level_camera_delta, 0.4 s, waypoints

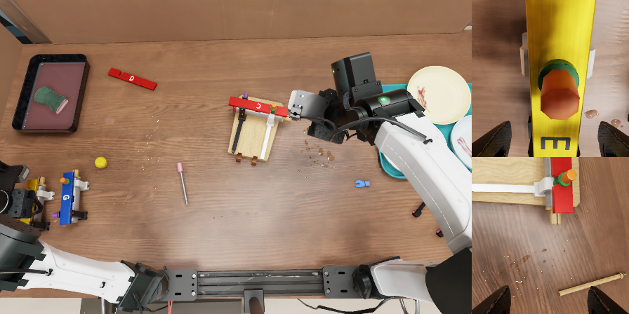R 170 617 305, -21 90 39, 27 -33 90, 52. L -558 735 114, -1 100 0, 100 1 7, 59. Camera 795, -2 95 32, 100 3 0

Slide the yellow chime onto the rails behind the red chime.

R500500500500500500499 L500501501499501500501
